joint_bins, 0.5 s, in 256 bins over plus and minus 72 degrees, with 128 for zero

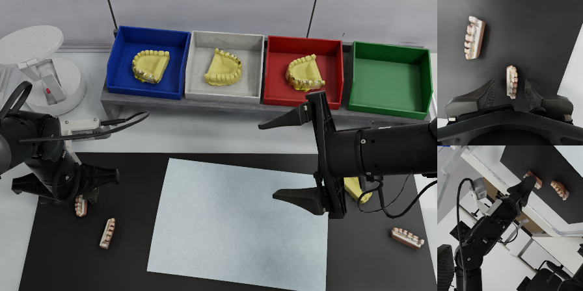R joints 14 85 -45 74 54 18, 277 -77 222, 19 84 -50, -76 -20 -62, 92. L joints -9 105 -56 0 45 -16, 304 244 42, 1 -1 -100, -8 100 -1, 43. Camera 1 -1 770, 48 0 -88, -2 -100 -1

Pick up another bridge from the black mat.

128 128 128 128 128 128 234 128 129 129 129 125 128 65
